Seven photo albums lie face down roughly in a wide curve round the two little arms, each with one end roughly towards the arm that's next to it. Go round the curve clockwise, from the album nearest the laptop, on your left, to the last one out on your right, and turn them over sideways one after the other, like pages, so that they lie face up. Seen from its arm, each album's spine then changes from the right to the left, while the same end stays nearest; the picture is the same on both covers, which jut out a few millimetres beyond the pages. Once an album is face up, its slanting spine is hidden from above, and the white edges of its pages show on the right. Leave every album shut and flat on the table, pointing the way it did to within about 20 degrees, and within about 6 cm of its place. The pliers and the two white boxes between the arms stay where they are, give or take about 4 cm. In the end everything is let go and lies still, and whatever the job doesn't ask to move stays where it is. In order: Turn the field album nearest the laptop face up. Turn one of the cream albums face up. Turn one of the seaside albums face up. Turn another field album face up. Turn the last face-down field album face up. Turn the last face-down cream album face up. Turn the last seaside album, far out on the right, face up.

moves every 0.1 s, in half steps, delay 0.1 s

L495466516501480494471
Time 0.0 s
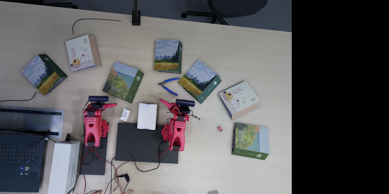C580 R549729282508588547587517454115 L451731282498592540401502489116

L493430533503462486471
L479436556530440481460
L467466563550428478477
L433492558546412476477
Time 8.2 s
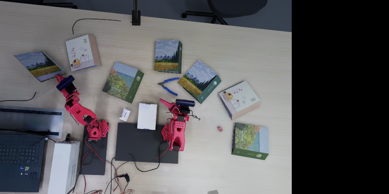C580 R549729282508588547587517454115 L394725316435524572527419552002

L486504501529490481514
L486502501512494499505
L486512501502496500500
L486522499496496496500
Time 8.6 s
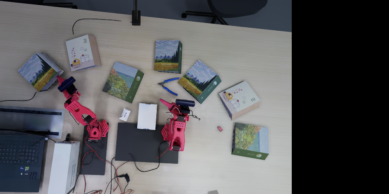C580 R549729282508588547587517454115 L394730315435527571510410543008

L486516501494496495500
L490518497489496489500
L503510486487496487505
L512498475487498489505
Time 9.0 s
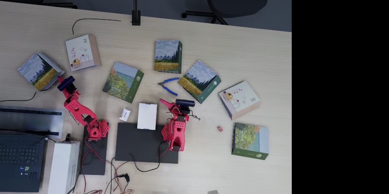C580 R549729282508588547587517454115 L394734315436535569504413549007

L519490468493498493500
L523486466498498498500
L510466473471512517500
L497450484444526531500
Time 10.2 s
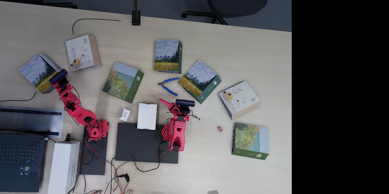C580 R549729282508588547587517454115 L394728315446562557575504567000

L489494509467538541514
L500458504465540539507
L500464502480522524505
L494482503499504508500
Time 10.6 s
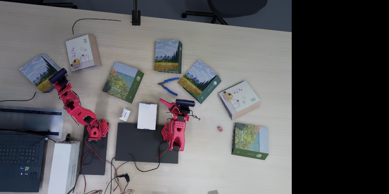C580 R549729282508588547587517454115 L393727317445561558584538540007

L494494499
L494494499
L494492501
L494492501
L496494500
hold
L504484504492516519505
L509472507483530534505
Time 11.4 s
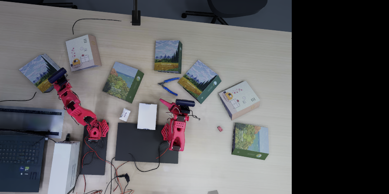C580 R549729282508588547587517454115 L393725317445560558583542536005

L525482510482538542507
L539498513480544548505
L553514511476548550508
L555516509479548554505
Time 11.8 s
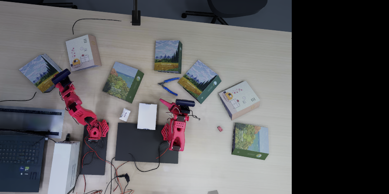C580 R549729282508588547587517454115 L398723319444551565571571505012

L555524507480544552507
L549526506484538548500
L539530505486526529500
L527524510491518517500
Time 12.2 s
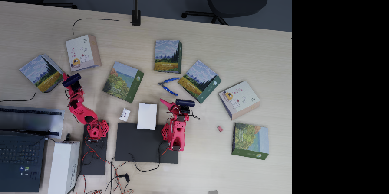C580 R549729282508588547587517454115 L407727320448541575538590478020

L517520509495512510500
L513516507499508508500
L506506505503504506500
L503498506
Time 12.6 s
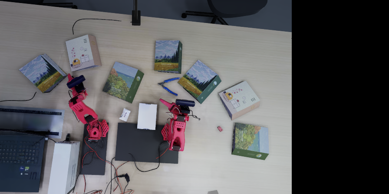C580 R549729282508588547587517454115 L411732321451542577531590471020

L501494506
L502496504
L502496504
L501496506
L500498504
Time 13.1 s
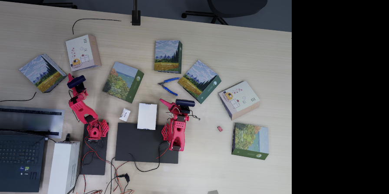C580 R549729282508588547587517454115 L411732321451540577530591471020

hold
hold
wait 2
L501506512498502498500
L504512526498506498500
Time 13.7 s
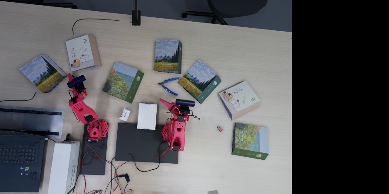C580 R549729282508588547587517454115 L411731322451540578530591472020

L503508530
L498504528500504500500
L498500522
L499498514
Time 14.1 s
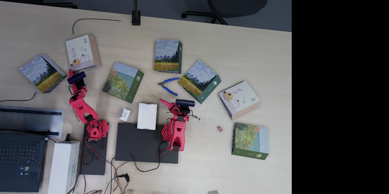C580 R549729282508588547587517454115 L411732328454539580528592472020

L499480508503502506500
L501464506505504514500
L502454504508506517500
L502448504510506519500
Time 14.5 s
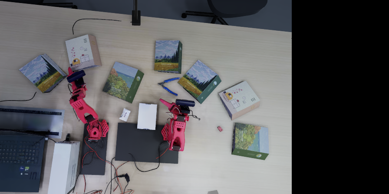C580 R549729282508588547587517454115 L411729329454536581523593471020

L504460504509504513500
L508474503507504507500
L504498504508500497500
L496514502511496489500
